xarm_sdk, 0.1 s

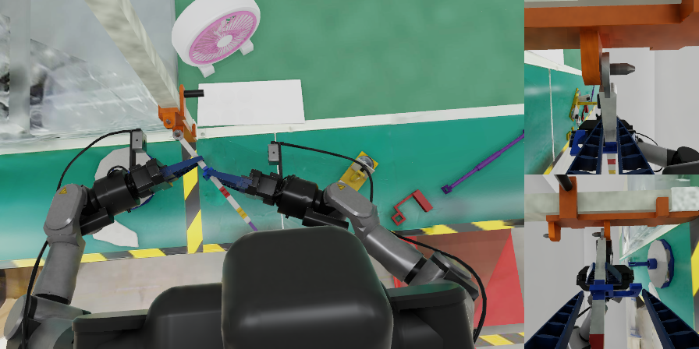R 300 97 164, 36 93 0, 1 0 -100, 74. L 335 130 182, 34 -94 -1, 0 -1 100, 14. Camera 129 3 1147, 17 -1 -99, -8 -100 0
right.set_servo_cartesian([300.0, 96.5, 164.5, -89.7, -0.3, -21.0])
right.set_gripper_position(620)
left.set_servo_cartesian([335.4, 129.6, 181.6, 90.6, 0.0, 19.9])
left.set_gripper_position(118)

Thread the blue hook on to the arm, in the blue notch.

right.set_servo_cartesian([300.9, 97.2, 164.0, -89.8, -0.3, -21.0])
right.set_gripper_position(268)
left.set_servo_cartesian([335.4, 129.7, 181.6, 90.6, 0.1, 19.9])
left.set_gripper_position(0)
